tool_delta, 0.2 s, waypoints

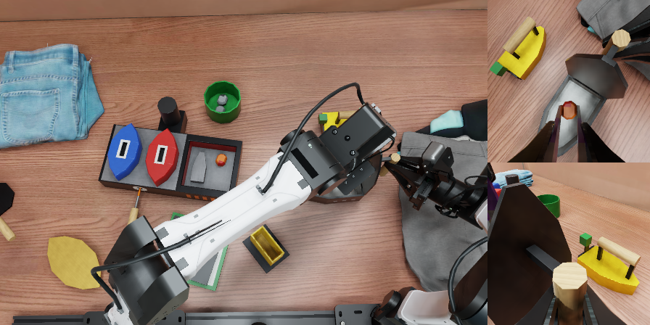R 292 759 278, -75 23 62, 64 -1 77, 17. L 192 700 265, 42 83 36, 62 3 -79, 20. Camera 893, 0 94 34, 100 0 0

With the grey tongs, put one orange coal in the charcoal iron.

R500500500500500500483 L499502501499500500494
